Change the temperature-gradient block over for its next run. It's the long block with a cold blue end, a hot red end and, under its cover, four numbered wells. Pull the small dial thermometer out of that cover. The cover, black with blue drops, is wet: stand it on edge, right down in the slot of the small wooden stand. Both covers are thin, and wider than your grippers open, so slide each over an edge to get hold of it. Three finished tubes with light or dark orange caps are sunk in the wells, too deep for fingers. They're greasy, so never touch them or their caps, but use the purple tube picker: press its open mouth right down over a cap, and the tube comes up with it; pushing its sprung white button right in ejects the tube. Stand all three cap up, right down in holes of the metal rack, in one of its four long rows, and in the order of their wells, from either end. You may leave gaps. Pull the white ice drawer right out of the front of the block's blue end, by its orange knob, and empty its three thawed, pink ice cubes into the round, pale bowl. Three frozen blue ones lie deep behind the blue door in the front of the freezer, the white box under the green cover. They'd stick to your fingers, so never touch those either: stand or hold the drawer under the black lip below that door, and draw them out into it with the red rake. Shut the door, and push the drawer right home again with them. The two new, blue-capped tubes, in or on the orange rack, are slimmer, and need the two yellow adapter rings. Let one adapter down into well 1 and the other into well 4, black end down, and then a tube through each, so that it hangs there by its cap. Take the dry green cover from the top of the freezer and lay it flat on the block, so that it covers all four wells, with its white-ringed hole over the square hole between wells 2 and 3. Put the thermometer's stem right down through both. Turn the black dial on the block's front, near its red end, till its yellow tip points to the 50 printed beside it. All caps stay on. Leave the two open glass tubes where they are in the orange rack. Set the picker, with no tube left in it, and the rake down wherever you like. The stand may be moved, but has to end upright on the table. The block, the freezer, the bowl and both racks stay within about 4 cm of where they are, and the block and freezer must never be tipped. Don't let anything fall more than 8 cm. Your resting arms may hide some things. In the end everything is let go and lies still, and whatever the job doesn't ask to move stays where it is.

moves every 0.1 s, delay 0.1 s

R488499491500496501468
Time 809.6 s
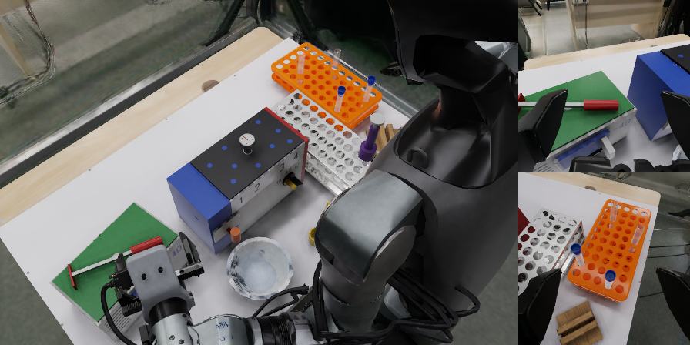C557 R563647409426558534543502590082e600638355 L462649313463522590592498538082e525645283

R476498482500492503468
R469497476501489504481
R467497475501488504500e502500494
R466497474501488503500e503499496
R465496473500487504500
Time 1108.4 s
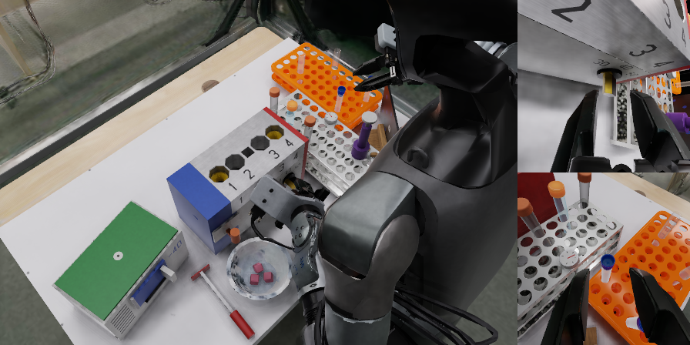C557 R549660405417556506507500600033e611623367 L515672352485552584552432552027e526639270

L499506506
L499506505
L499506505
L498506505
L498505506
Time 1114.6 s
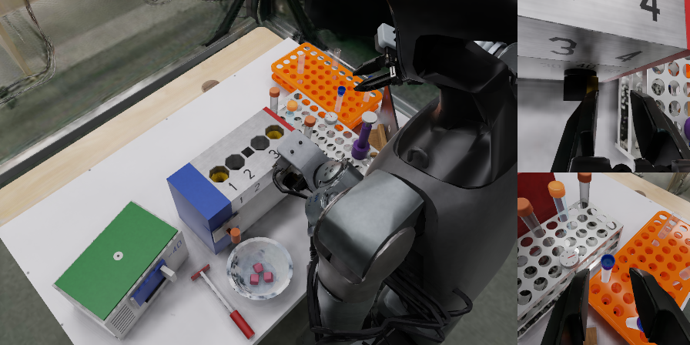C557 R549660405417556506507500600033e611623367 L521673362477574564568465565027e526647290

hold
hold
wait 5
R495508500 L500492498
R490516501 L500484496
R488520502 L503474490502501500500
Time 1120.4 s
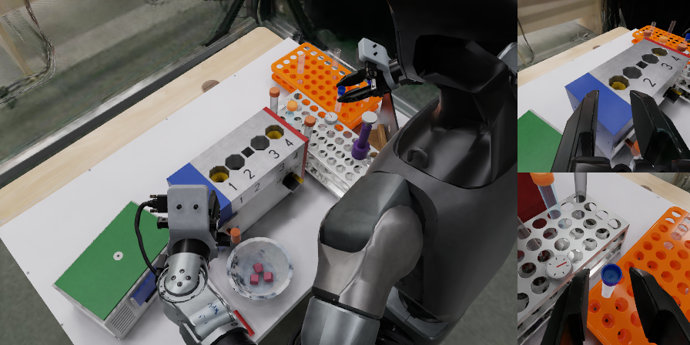C557 R542668406417556505507500600033e604628369 L479642332501527596600500499026e509617256

hold
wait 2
R500500500500500500494
R500500500500500500494
R500500500500500500488
R500500499500500500488
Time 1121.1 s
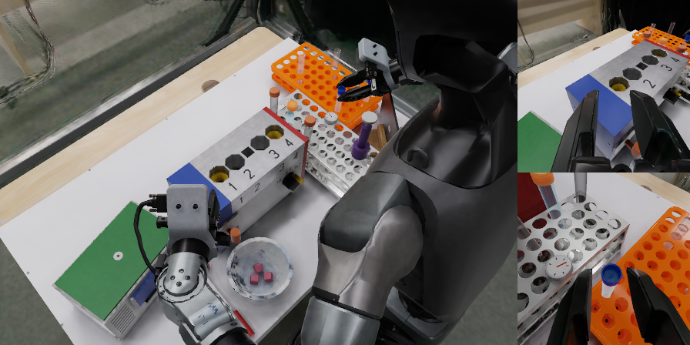C557 R542668406417556505507500600026e604628369 L479642332501526596600500499026e509616256

R500500499500500500488
R500500500500500500490
R500500499500500500492
R500500499500500500492
R500500499500500500495
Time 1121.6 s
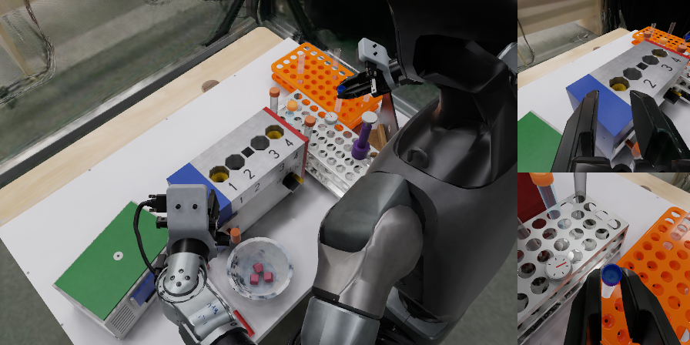C557 R542668406417556506507500600014e604628369 L479642332501526596600500499026e509616256

R500500499500500500495
R501486499500500500504
R501472499
R500459499
R499453500
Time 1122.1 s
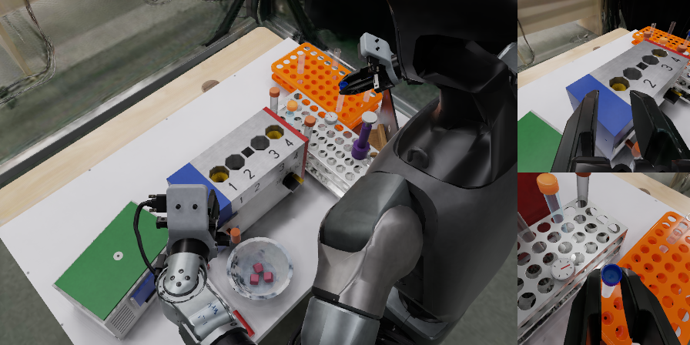C557 R543663406418557506506499600014e606626369 L479642332501527596600500499026e509616256

R498450499
R498447498
R489457489499499501500
R480468481499498500500
R475477477500497500500
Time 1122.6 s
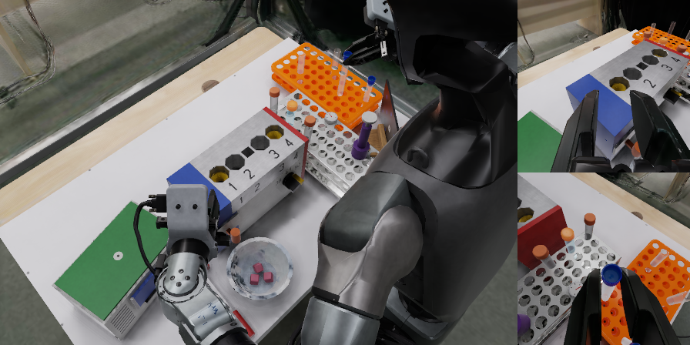C557 R540643404417556505505499600014e610618373 L479642332501527596600500499026e509616256

R474480475500496499500e485504512
R474484474500495498500e480506513
R474487473499495497500
R485495481499497497500
R484497480498496497500
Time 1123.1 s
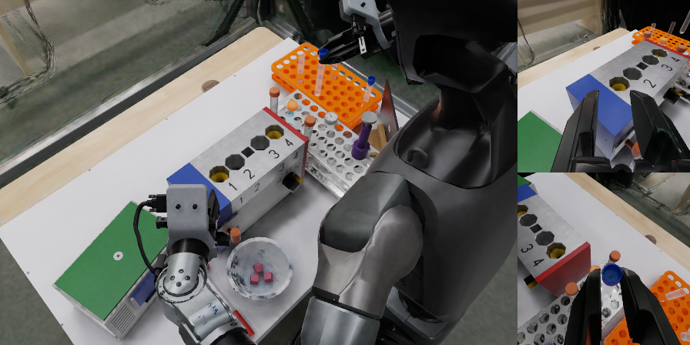C557 R528634393417556500498497600014e602619379 L479642332501527596600500499026e509616256

R480495477498494498500
R473491471498492498500
R483497480499495497500
R484500480498494496500
R480499478498493497500
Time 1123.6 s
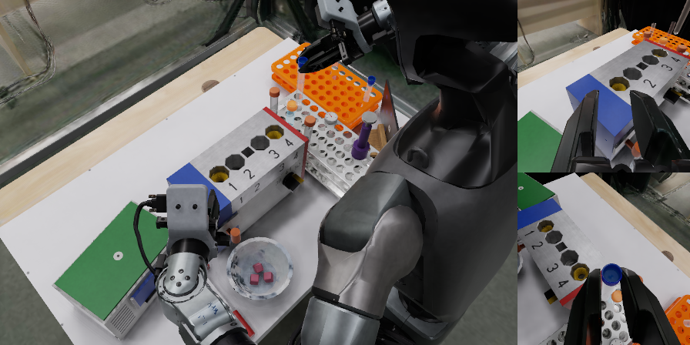C557 R519630384418557492489497599014e590620384 L479642332501527596600500499026e509616256

R473495473498490498500
R483499483498494497500e480493507
R483501482498494497500
R478500477498493498500
R470496470497490500500
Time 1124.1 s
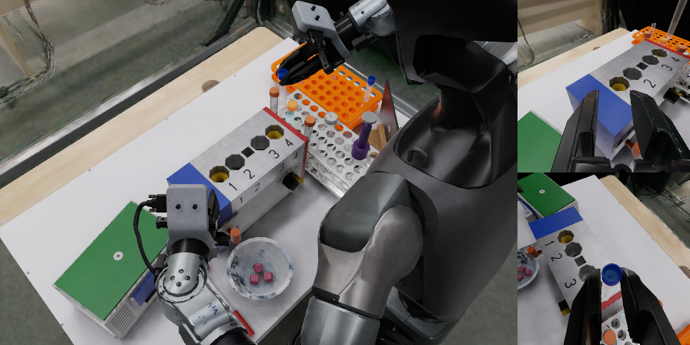C557 R509628374421558482477498597014e579618386 L479642332501527596600500499026e509616256

R481501482499494498500
R481502484499494498500e482491502
R477501480499494499500e478490501
R470498472498492500500
R479500479498494499500
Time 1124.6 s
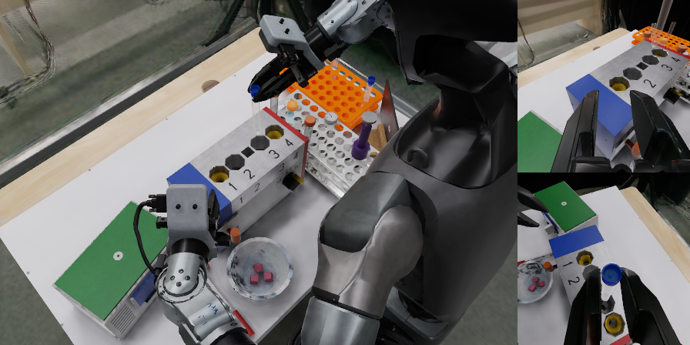C557 R499627364424558471465500594014e568616386 L479642332501527596600500499026e509616256

R480501482499495499500
R480501484500497500500
R477499483500497501500
R481499486501498501500
R484499490501498501500
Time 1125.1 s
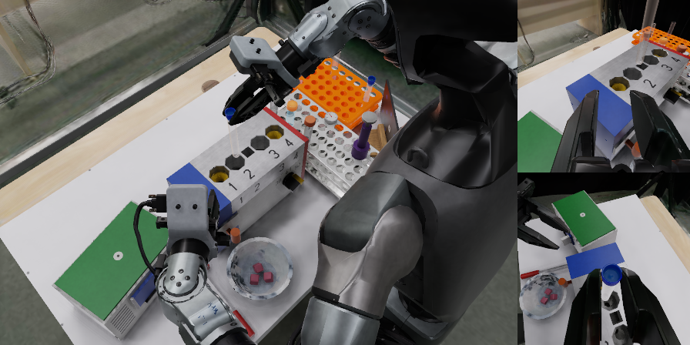C557 R491627354427558464457503590014e558615383 L479642332501527596600500499026e509616256

R489499494
R492501497
R493503497
R493504497
R494505497
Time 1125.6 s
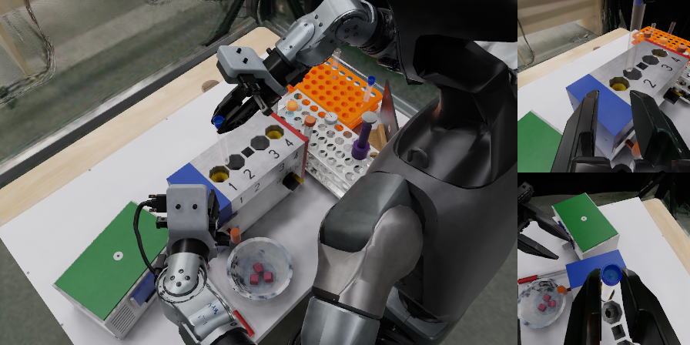C557 R487629352427558463456502590014e555615381 L479642332501527596600500499026e509616256

R495505496
R495504497
R495503497500499501500
R496501499
R497500499
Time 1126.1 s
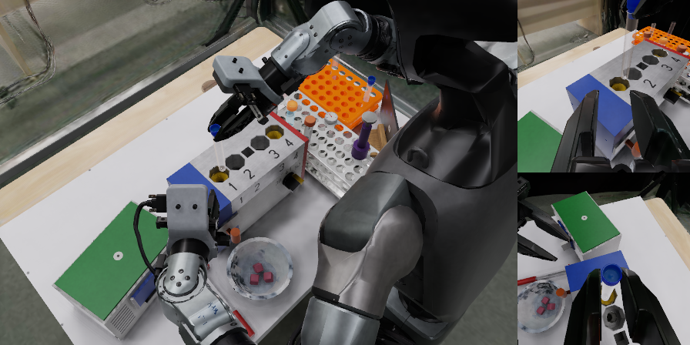C557 R486632350427558463456502590014e555616380 L479642332501527596600500499026e509616256

R498498500
R498498500
R498498500
R498498500
R498498500
R498498500
R498498500
R498498500
R498498500
R498498500
R498498500
R499497500
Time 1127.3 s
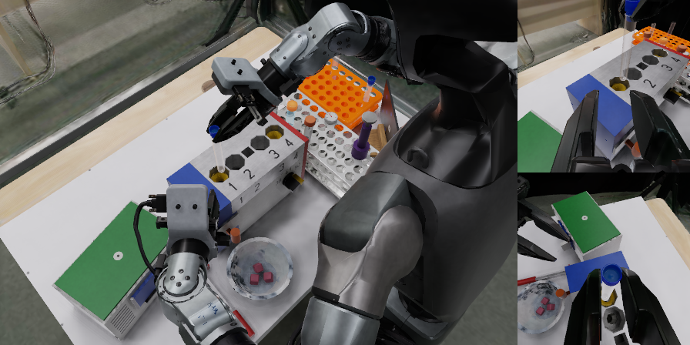C557 R486632350427558463455502590014e555616380 L479642332501527596600500499026e509616256

R499497500
R499497499
R499497499
R499497500
R499497499
R499497499
R499497499
R499497499
R499498499
R499497499
R499497499
R498500500
R498503499500500502500
R497505500
R498506500
R498505499
R499506500
R499506500
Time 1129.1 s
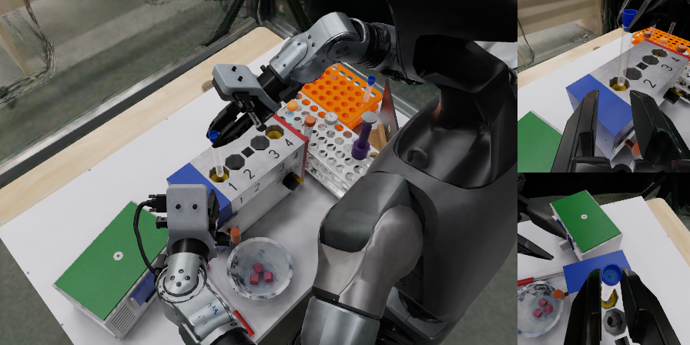C557 R485635350427557463456502590014e556618380 L479642332501527596600500499026e509616256

R499506500
R498507501
R498505501
R499505501
R499506500
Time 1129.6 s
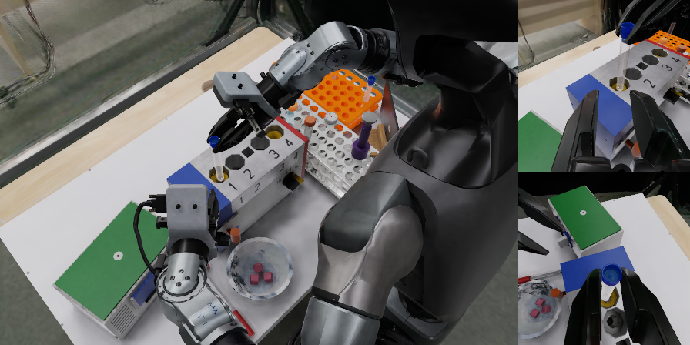C557 R485638350426557463456502590014e557620379 L479642332501527596600500499026e509616256

R499507500
R499507501
R499507500
R499507500
R499505501
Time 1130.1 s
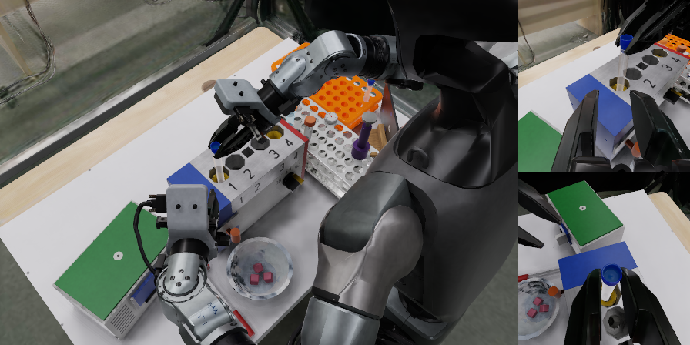C557 R485642350426557463456502590014e558621379 L479642332501527596600500499026e509616256

R499505500
R498505500
R498507500
R499507499
R499507499
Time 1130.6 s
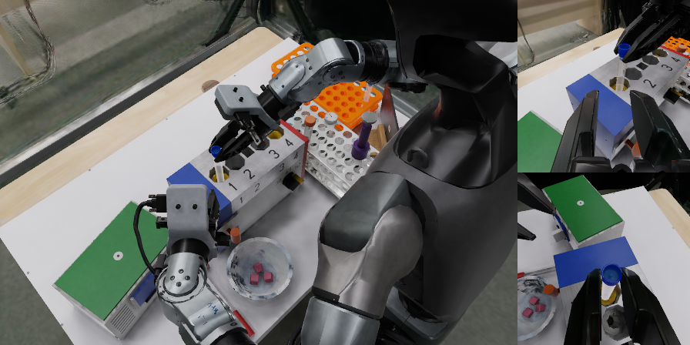C557 R485645350426557463456502590014e559622378 L479642332501527596600500499026e509616256

R499506499
R498505499
R499505499
R499505499
R499506498
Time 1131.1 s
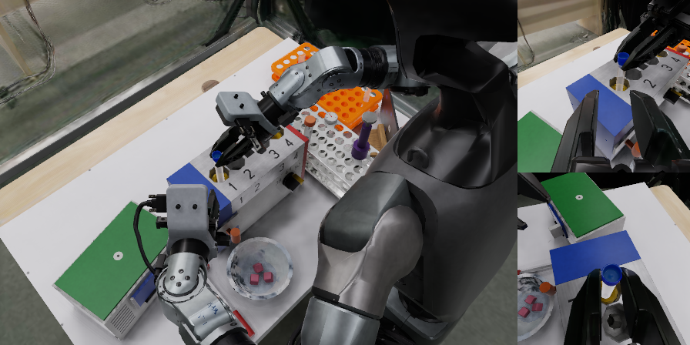C557 R485649350426557463456502590014e560624378 L479642332501527596600500499026e509616256

R498507499
R498507499
R499507499
R499505499
R499505499
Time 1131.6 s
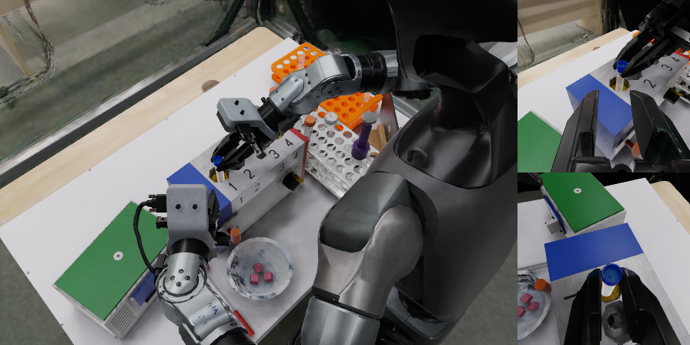C557 R485652351426557463456501590014e560625377 L479642332501527596600500499026e509616256

R499506499
R499507498
R499507499
R499507499
R499507499
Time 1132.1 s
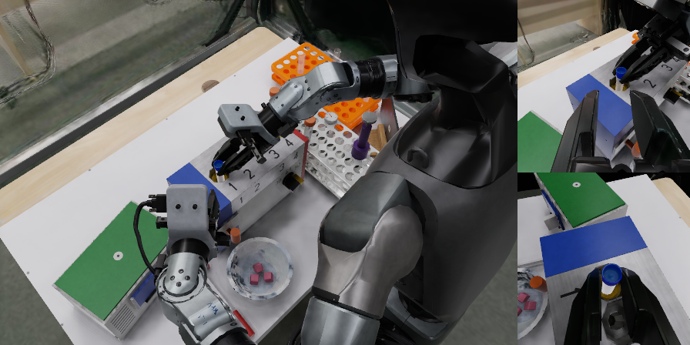C557 R485656351426557463456501590014e561626376 L479642332501527596600500499026e509616256

R499506499
R499503499
hold
hold
hold
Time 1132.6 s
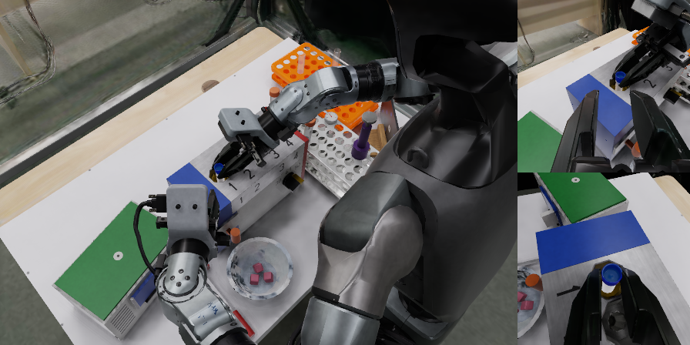C557 R485658351426556463456501590014e561627376 L479642332501527596600500499026e509616256

hold
hold
R499499499500500500514
R499499500500500500514
R499499500500500500509
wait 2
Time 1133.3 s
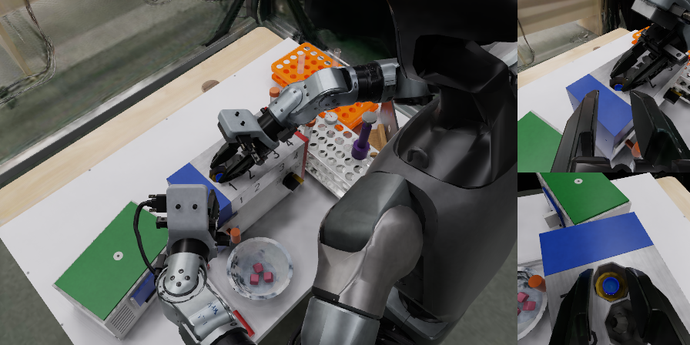C557 R485657350426556462456502590027e561627376 L479642332501527596600500499026e509616256

hold
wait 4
R504486502 L509501504495496494519
R508472504 L518502508490493488519
R519470509499502499500 L526500510489493483510
R526477513498505498500 L526498510489494482500
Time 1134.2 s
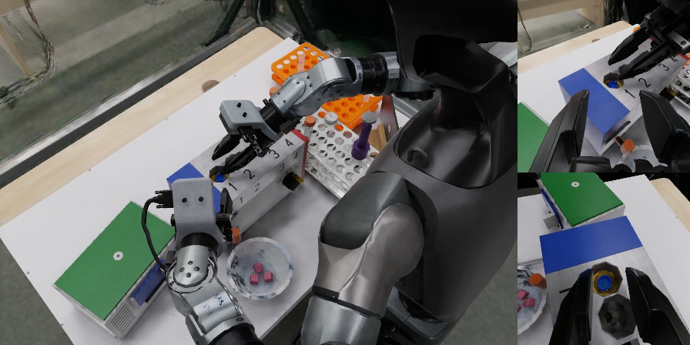C557 R487653352426557464457500590027e562625378 L482643334499534594600492504044e509613255

R522487511497504498500 L518499506492496487500
R523492512497505497500 L517500505493497488500
R527497517498507496500 L516502504494497488500
R534500523498510495500 L519502504493497486500
R522498513498506497500 L513501503495498490500
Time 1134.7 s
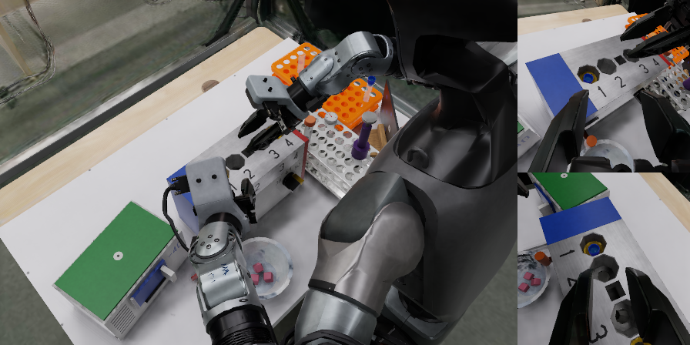C557 R498649360426561471466504594027e571624382 L490643336501545589595473513044e506609256

R522498513498506497500 L515502504495498491500
R526499518499508497500e523503498 L517504505494497490500
R533501523499510495500e529502497 L522506505492497487500
R522498516499506498500 L517506503494498489500
R522498517500506497507 L518510504493496490500
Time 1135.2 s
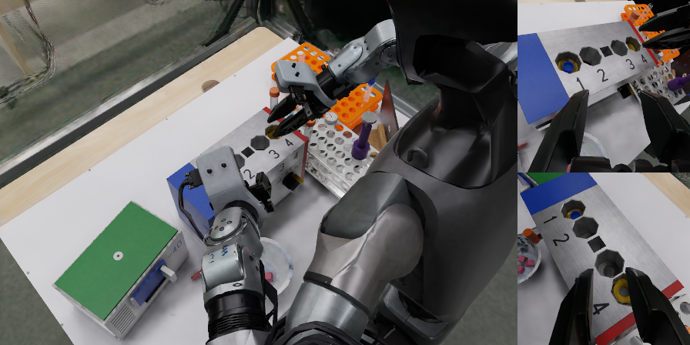C557 R509649369427565480479506598027e582624382 L496644339504552585590461519044e502608258

R527500518499507497507 L521515507492494491500
R533501522499509496500 L526518509491494489500
R523500515499506497500 L521515505493495491500
R521499514500506498500 L522522504492493493500
R527501518500507497500 L523526508492491495500
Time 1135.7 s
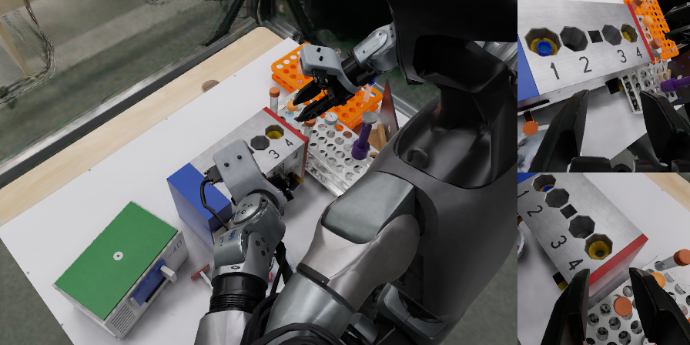C557 R519649378429569489490506599033e592622382 L502649342503559580584454530044e498613263

R534503523500509496500 L526530513491490497500
R521499515500506499500 L520525506491494498500
R520500515500506499500 L518526505492493501500
R525502518500506499500 L515529507492491504500
R533504525500508497500 L519530514494489504500
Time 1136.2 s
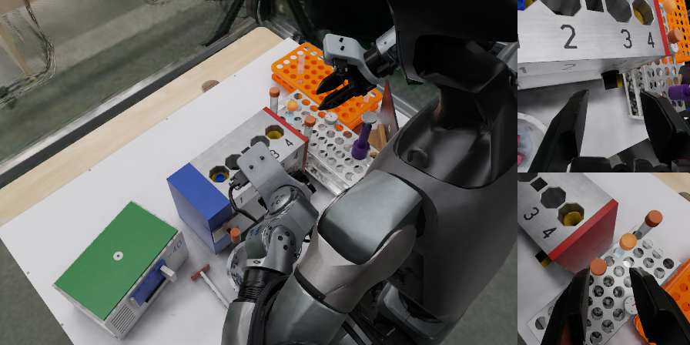C557 R530651385432573497502506600033e601618380 L510659347495567574575454547044e501629271

R522501519501506499500e515496491 L511523508495493505500
R521501521502506499500e513497490 L510523507496493506500
R527504524502507499500 L510524510496491507500
R535507529502508497500 L515527514496489507500
R523502522503506499500 L511519508497493506500
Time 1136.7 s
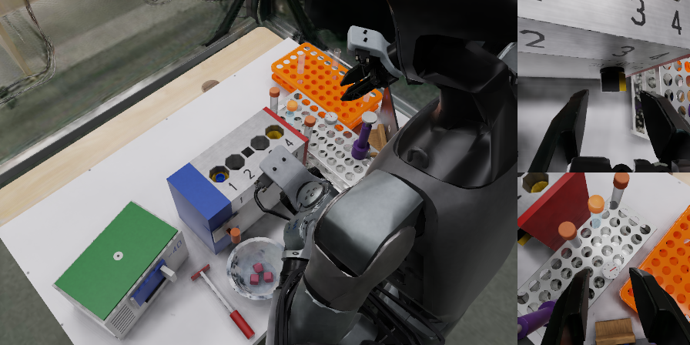C557 R542653394434575503512506599033e609615376 L516670353479571568568461562044e512641279

R522503522503505499500 L506510503498498505500
R527506523502506499500 L504502501
R533509526502507498500 L505498502
R525505520502505499500 L506497503
R521503518502504499500 L506497503
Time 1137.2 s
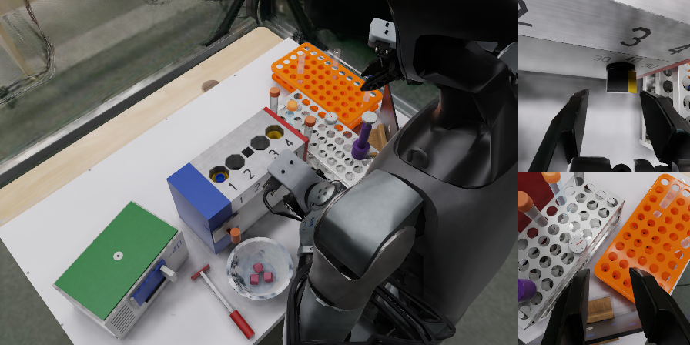C557 R552656403435575511521504598033e614613372 L516674353472572563567467567044e517643281

R520504516502503499500 L506497503
R521505515501503498500 L506497503
R518505513501502498500 L506497503
R515504510 L506497503
R514504508501502498500 L504497502
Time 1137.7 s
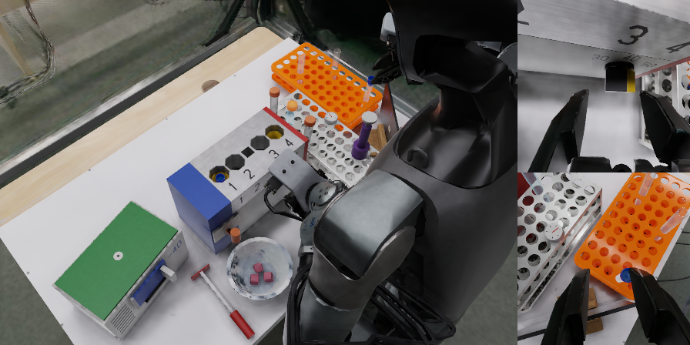C557 R558658408436575514525503597033e615612371 L517674353472572564567467567044e517643281

R513504506 L502497502
R513504506 L502497502
R512503507500502499500 L501498501
R512503506 L502499501
R510503504
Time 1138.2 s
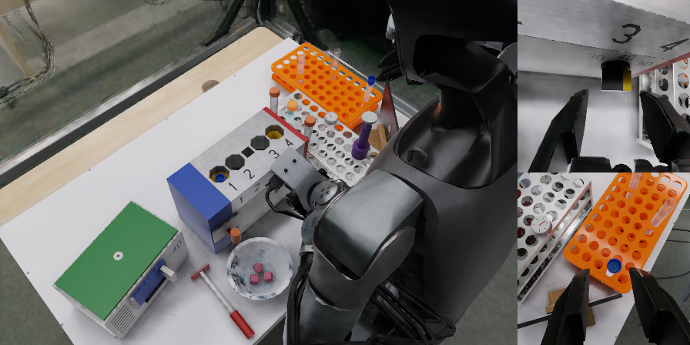C557 R561659411436575516527503596033e615612371 L517674354472571564568467566044e517644282

R508502502
R506502501
R506501501
R506501501
R505501501
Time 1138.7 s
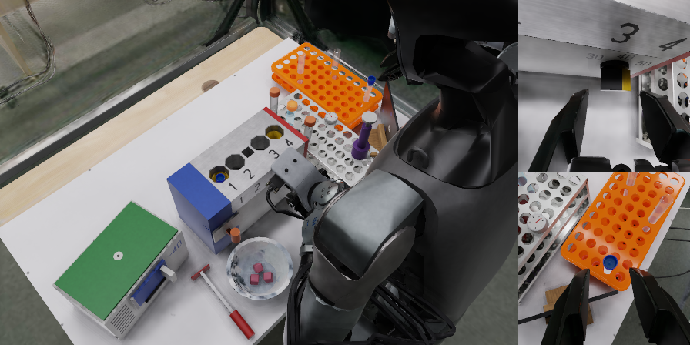C557 R562659412436575516527503596033e615612371 L517674354472571564568467566044e517644282

R505501501
R505501500
R505501500
R505501500
R505501500
R505501500
R505501500
R503500501
R502499501
hold
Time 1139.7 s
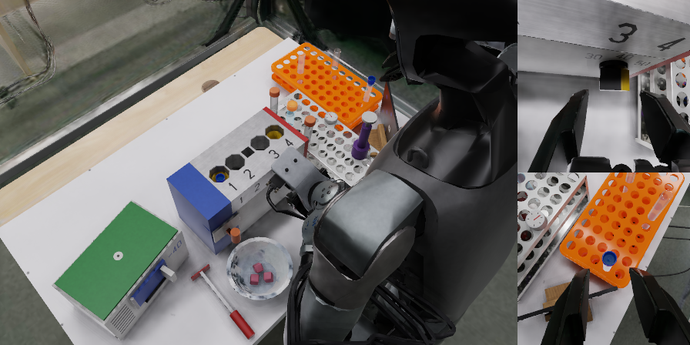C557 R563659412437576516528503596033e615612370 L517673354472571565568467566044e517644282

hold
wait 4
R496508501502500501500 L499503503
R493513502503500502500 L498505505
R493514502503500502500 L498507504
R495513502502500501500 L498508503
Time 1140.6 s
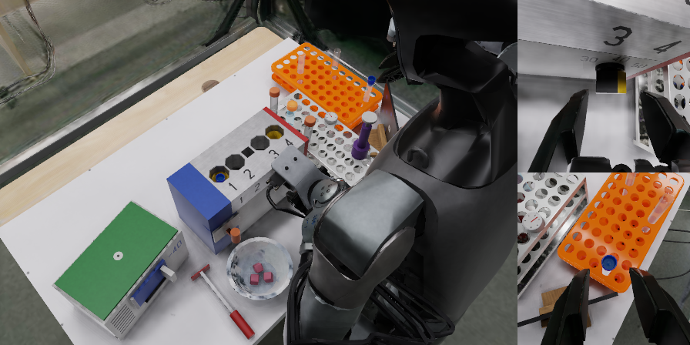C557 R561661412435574518528501596033e615614370 L518674355473571565568466565044e517644283

R495512501 L498508504
R494511502501500501500 L497508504
R496509501 L497506502
R496508500 L497505502
R496508500 L497505503
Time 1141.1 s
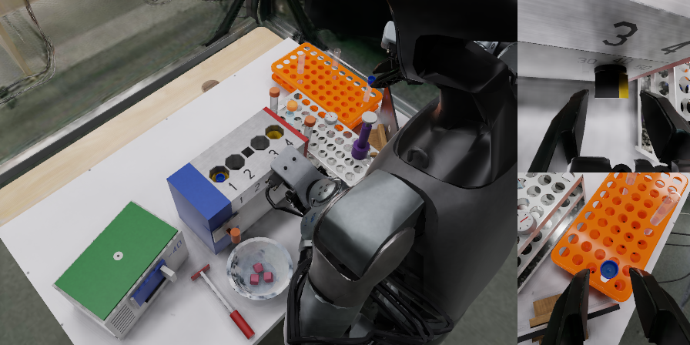C557 R560665413434573519528500596033e613617370 L517676357473571565568466565044e517644284

R495508500 L497507504
R496508501 L497507503
R497506500 L497504502
R498504499 L497503500
R498502498 L497501500500499500495
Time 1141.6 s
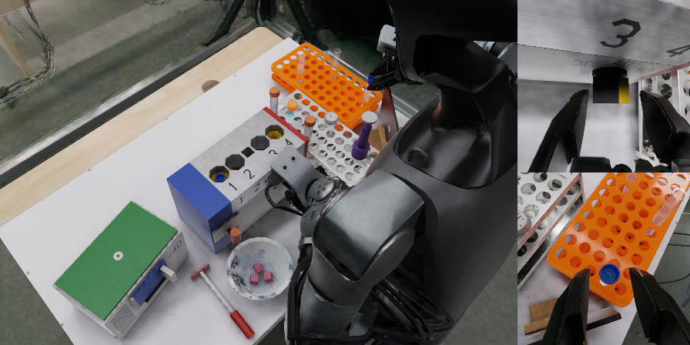C557 R558668413434573519528500596033e611619371 L517678358473571565568466565044e518645285

R498502499 L497501500500499500495
R498502499 L497501500500499500492
R498501499 L497501499500499500492
R498501498 L498501500500499500492
R498501498 L499500501500500500492
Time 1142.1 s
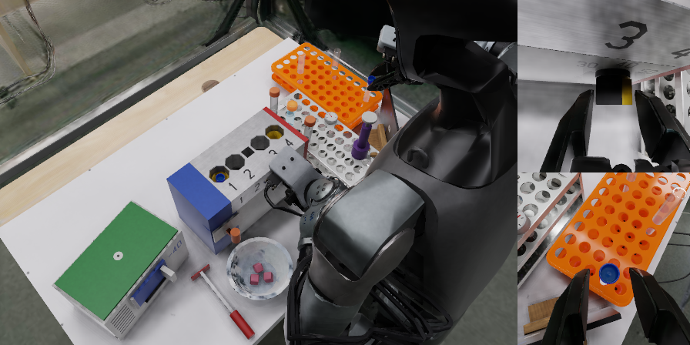C557 R558668413435573519528500596033e611619371 L517678358473571565568467565034e518645285

R498501498 L500500501500500499492
R498501498 L501500502501500499492
R498501498 L501500502501500499495
R498501498 L500500502501500499495
R498501498 L500499502504500497506
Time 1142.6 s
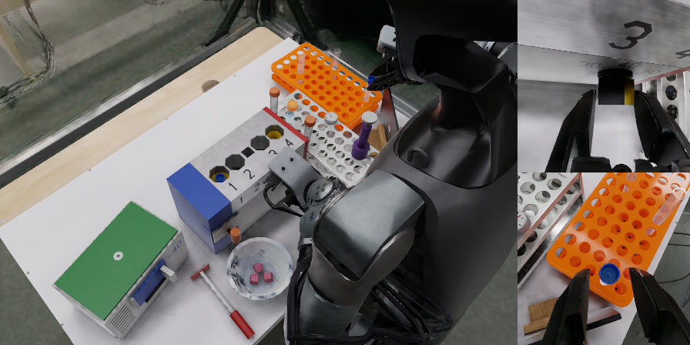C557 R558668413434573519528500596033e611619371 L516678358472571564568467566031e518645285

R498501499 L501499502507499495500
R499502499 L501499502510499493500
L500499502511499493500
L501499502511499493500
L501499502510499493500
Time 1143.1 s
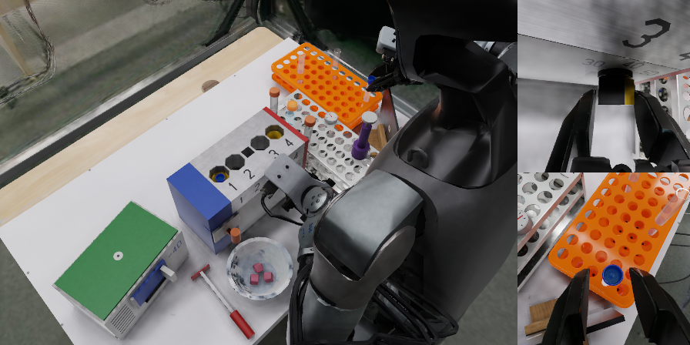C557 R558668413434573519527500596033e611619371 L516679358476566571564455563031e518644282

L500499502510499493500
L500499502510499492500
L500499502507499495500
L500499502504500497500
hold
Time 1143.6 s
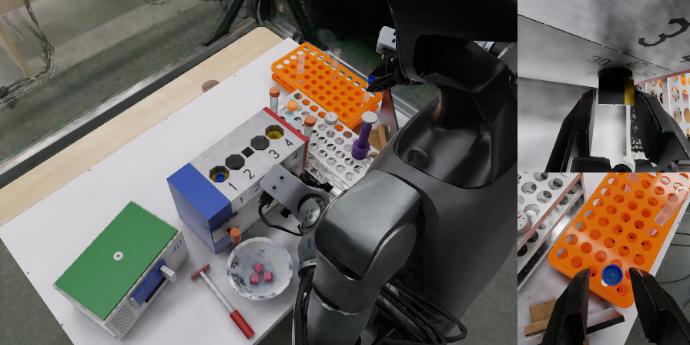C557 R558668413434573519528500596033e611619371 L516679358480559578559443557031e520643278

hold
hold
R500500500500500500494 L500500501501500499514
R500499500500500500494 L500500501501500499514
R500500500500500500488 L499500501500499499509
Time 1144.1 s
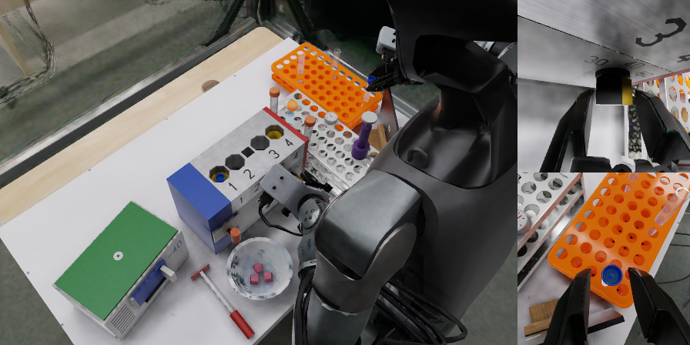C557 R558668413434573519528500596030e611619371 L517678358481557580559442556039e520643278

R500500500500500500488 L499501500
R500500500500500500488 L498502499
R500500500500500500490 L498502498
R500500500500500500492 L498502498
R500500500500500500492 L499502499
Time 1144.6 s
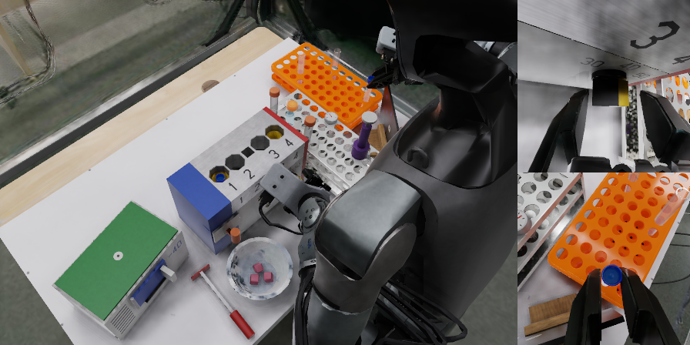C557 R558668413434573519528500596014e611619371 L517678359481557580559441556044e520643278

R500500500500500500495 L499502499
R500500500500500500495 L498502498
R500485499500500500504 L501496488
R500470499 L504490479
R499473498 L504490483
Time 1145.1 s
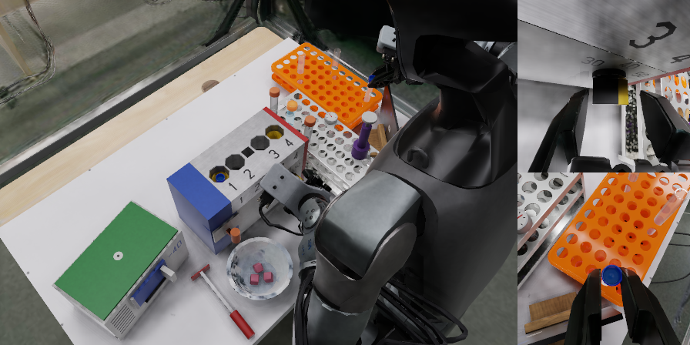C557 R558666413435574519527499596014e612618371 L517677357481557580559441556044e519642277

R498468499 L499480486503504504500
R499461499 L494471484505508508500
R499450497 L490465481508512512500
R495446495500499501500 L486463484510513513500
R484460486499495501500 L485470488510512513500
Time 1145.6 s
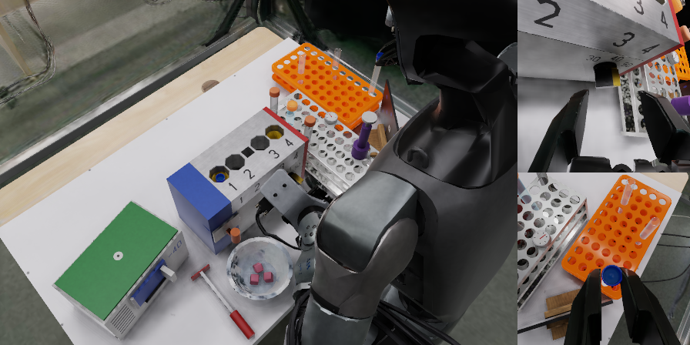C557 R559650413436574519527498596014e615609372 L516667348485551584570445546044e515634267

R473474479499492501500 L485476491510509511500
R468485474498490500500e490501512 L486481492509508510500
R478492480499492499500e491502509 L488487494506505508500
R480496479498492498500 L488488494506505509500
R477495477498491498500 L486488494507505509500
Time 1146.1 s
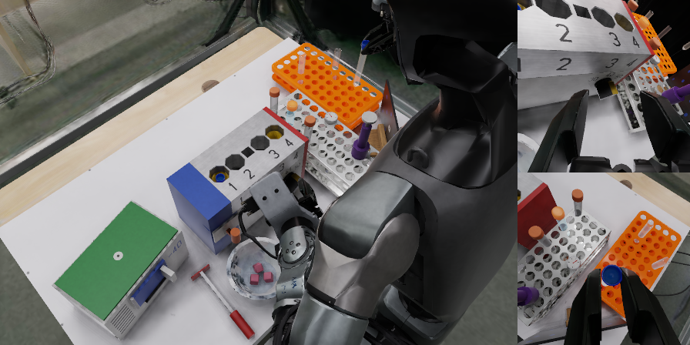C557 R548639405433573512515498599014e612606376 L511659344491539592583452529044e509624261

R470491474498489498500 L484489490506507511500
R481497480498492498500 L486493493504505509500
R482499479497492497500 L485493493505505509500
R479497477498491497500 L484493493506505510500
R471492473498488498500 L481493491506506512500
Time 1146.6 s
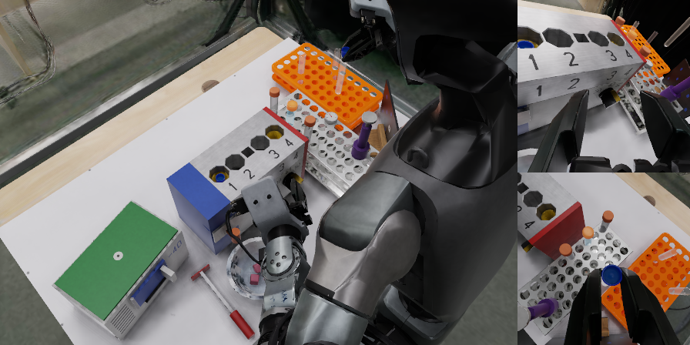C557 R537635397432573501500498600014e606605382 L507654341496530595590460517044e507618259

R482500479497492497500 L484494494505505510500
R482500480497492497500 L483494494505505510500
R478498478498491497500 L482493493505506510500
R471493475499489497500 L479493492505507512500
R483500483498493496500 L482495494504504509500
